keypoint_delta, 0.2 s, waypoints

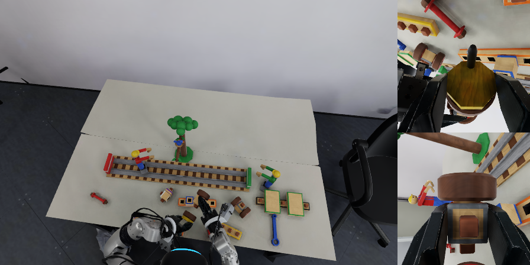R 26 953 239, -40 25 88, 34 93 -12, 31. L -34 968 165, 59 75 32, -77 39 51, 43. Camera 1073, 1 87 49, 100 -1 0

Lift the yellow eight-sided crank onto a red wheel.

R501500500507528496486470504 L510499503528484482462520525
